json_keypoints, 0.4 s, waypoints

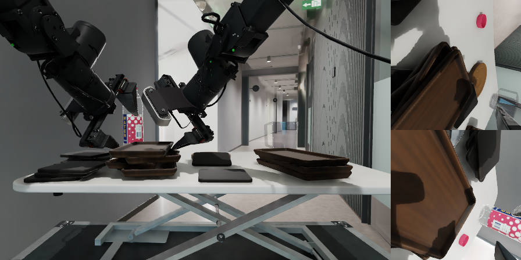R 504 59 88, 46 62 -63, 37 51 77, 88. L 498 144 89, 74 -31 -59, 54 -24 80, 88. Camera -34 -10 107, 100 1 -4, 1 -100 0
{"right": {"points": [448.6, -15.2, 163.7, 483.6, 31.7, 45.9, 523.6, 87.2, 129.2]}, "left": {"points": [408.2, 181.1, 159.9, 526.8, 131.4, 132.0, 468.3, 157.5, 45.3]}}

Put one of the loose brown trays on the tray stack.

{"right": {"points": [440.5, -4.4, 181.0, 471.6, 50.8, 65.7, 507.8, 104.8, 151.7]}, "left": {"points": [406.4, 168.6, 175.6, 521.6, 110.0, 150.9, 464.7, 134.6, 62.6]}}
